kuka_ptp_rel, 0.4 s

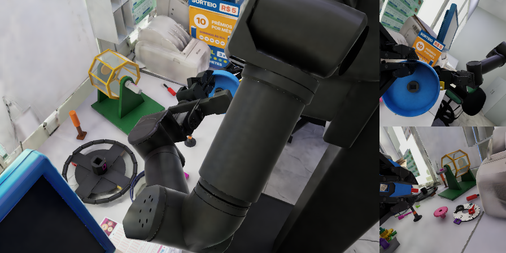R joints 33 -56 31 -111 -130 7 23, 239 -122 137, 65 70 -29, -46 6 -88, 24. L joints -15 48 -60 -104 -32 -34 -5, 232 -72 225, 8 -98 -17, -54 10 -83, 5. Camera -21 596 847, 27 -58 -77, -90 -43 0

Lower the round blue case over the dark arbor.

R: PTP_REL {A1 7.62, A2 -5.64, A3 -5.21, A4 -7.71, A5 -2.22, A6 -3.16, A7 0.29}
R: GRIP(23.8)
L: PTP_REL {A1 -0.01, A2 4.56, A3 1.36, A4 -10.31, A5 11.31, A6 12.78, A7 -13.61}
L: GRIP(0.0)
